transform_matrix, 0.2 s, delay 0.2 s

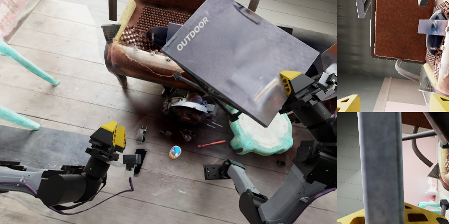R 233 -324 741, 87 49 10, 16 -8 -98, 10. L 131 109 622, 91 -41 10, 6 -11 -99, 56. Camera 14 -3 1057, 36 -7 -93, -3 -100 7
right matrix: 0.471 0.162 0.867 0.233 -0.869 -0.085 0.488 -0.324 0.152 -0.983 0.100 0.741; gripper: 0.010
left matrix: -0.417 0.058 0.907 0.131 -0.906 -0.106 -0.410 0.109 0.073 -0.993 0.096 0.622; gripper: 0.056

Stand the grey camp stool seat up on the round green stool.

right matrix: 0.391 0.080 0.917 0.242 -0.917 -0.048 0.395 -0.421 0.076 -0.996 0.054 0.756; gripper: 0.000
left matrix: -0.416 0.062 0.907 0.130 -0.909 -0.007 -0.416 0.096 -0.019 -0.998 0.059 0.597
